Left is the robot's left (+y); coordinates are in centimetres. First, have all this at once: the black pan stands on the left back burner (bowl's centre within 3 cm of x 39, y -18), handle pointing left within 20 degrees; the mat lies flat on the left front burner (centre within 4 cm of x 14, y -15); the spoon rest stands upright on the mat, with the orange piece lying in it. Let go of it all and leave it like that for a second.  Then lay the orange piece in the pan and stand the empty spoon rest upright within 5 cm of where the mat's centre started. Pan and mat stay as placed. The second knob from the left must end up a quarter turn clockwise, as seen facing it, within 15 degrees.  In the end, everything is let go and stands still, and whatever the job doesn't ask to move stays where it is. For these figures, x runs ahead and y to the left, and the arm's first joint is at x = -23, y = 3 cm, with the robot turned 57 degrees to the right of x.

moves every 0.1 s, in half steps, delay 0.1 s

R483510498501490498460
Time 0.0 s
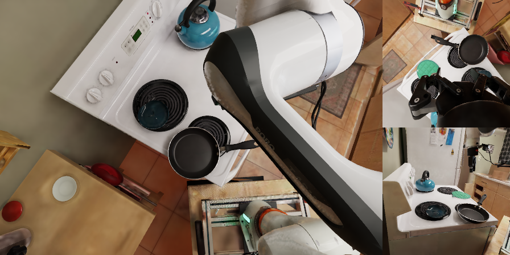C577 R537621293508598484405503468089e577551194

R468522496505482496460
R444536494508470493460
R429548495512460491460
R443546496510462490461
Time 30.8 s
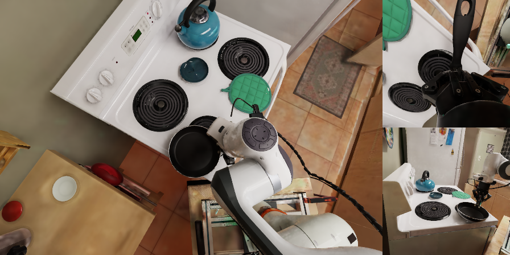C577 R535673268498600504512504401019e587556170

R497472494
R497474496
R497482496
R499492497
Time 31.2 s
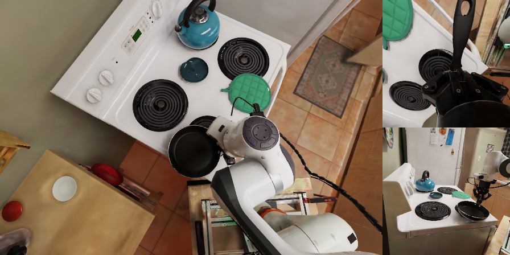C577 R535670268498600503513503401019e587556168

hold
R501504498
R498504499
R498504499
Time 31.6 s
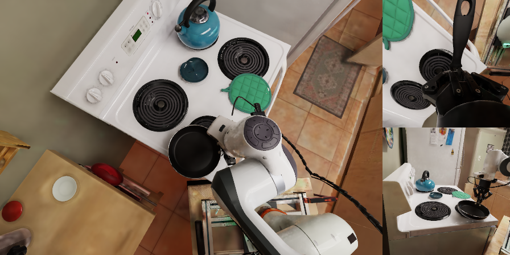C577 R535669267498600503512503401019e588557167

R498504499
R498504499
R498504499
R498504499
R498504499
R500504500
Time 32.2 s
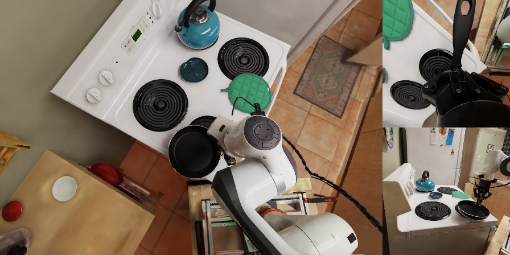C577 R535669267498600503512503401019e588557168

hold
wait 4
R496482503500502500490
R495462502500506500490
R487462499500520500490
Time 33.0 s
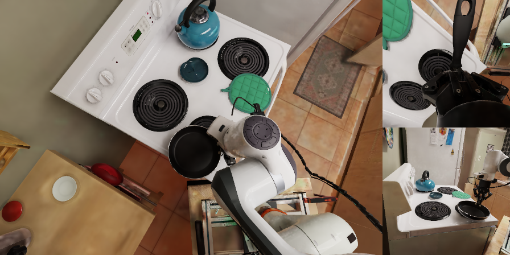C577 R535669267498600502512502401019e588557168

R481466497500534500490
R473476494500544500490
R468484492498548499490
R460490489498552499490
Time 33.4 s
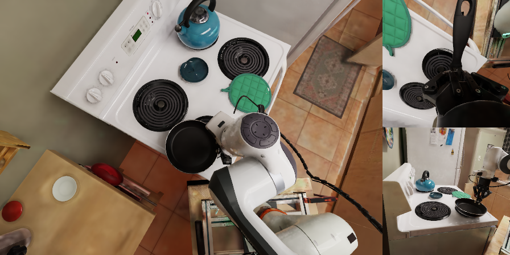C577 R532666268498600503495503400019e588557167

R456492492498554499490
R453494495496554500490
R451496498496554500490
R444496501495554502490
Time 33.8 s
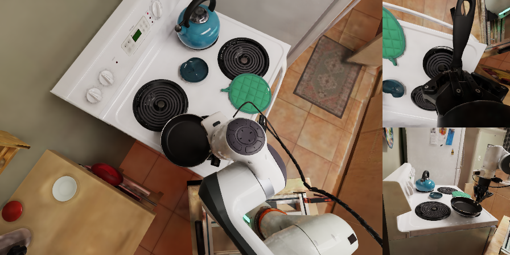C577 R527665266499600505469504405019e585557167

R441498504495556502490
R435498506495556502490
R433500506493556501490
R429500509493554501490
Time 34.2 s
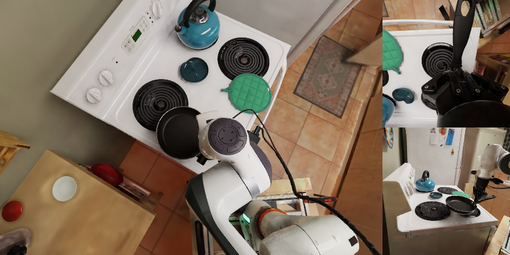C577 R519665267500600505444504417019e580556170

R426500510492554502490
R423500512492554502490
R419500515492554502490
R415500517492554502490
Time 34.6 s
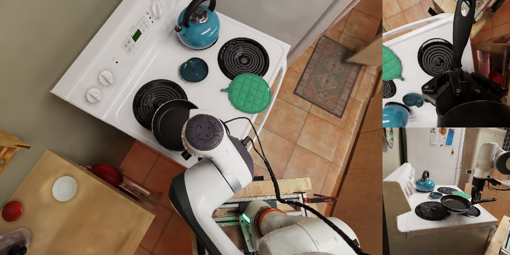C577 R509664268501600504423504436019e575554176

R414500519492554502490
R416502524493554501490
R416502529493554501490
R414502535493554501490
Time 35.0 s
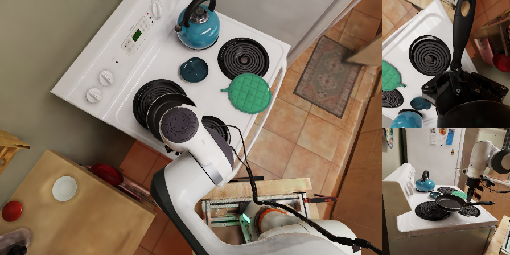C577 R498664271500600503408502460019e569553184

R411500538493554501490
R409500541493554501490
R408500543493552501490
R406500546492552502490
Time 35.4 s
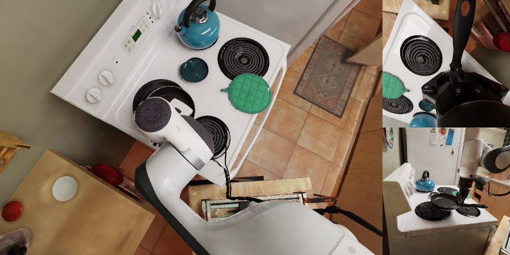C577 R486664276501600504401502487019e566553197

R407500549491554504490
R405500553491554504490
R406500555491554504490
R427500537489538503490
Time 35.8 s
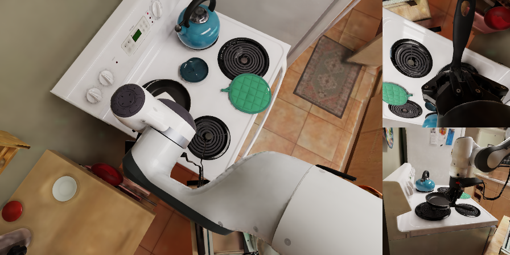C577 R474665284501600505401500515019e564556215

R433504531489532503490
R442506530490530501490
R453504527493526501490
R465514517494518499490
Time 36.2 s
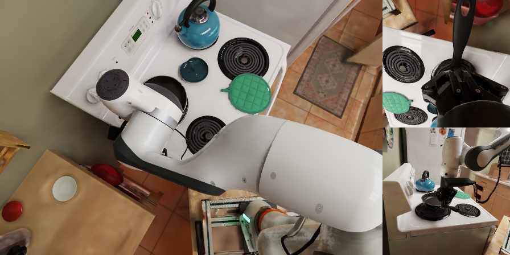C577 R465666290500600502406499533019e562561229

R476522510496510500490
R486526504496506500490
R490522501
R489514503
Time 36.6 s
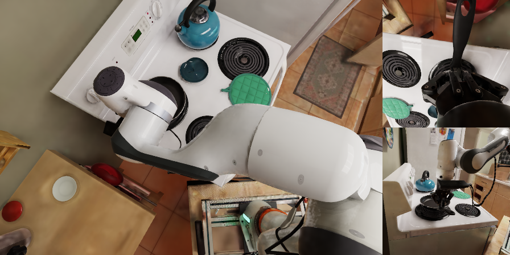C577 R463670291500600501408500539019e560564234

R489510503
R487510502
R487512502
R487514502
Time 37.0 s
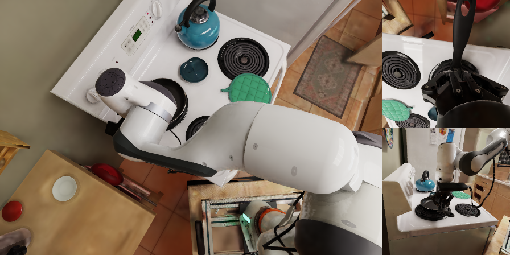C577 R463673291501600500408501539019e560565236

R487512502
R489506503
R490502501
R491500500
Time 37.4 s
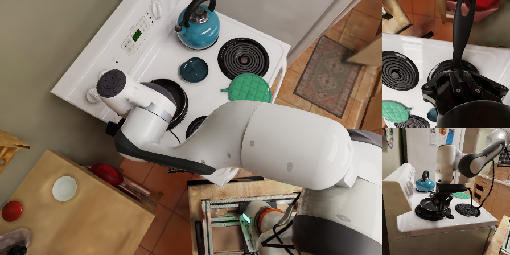C577 R462674292501600500408501539019e560566237

R491500500
R491500500
R491500500
R494500499
hold
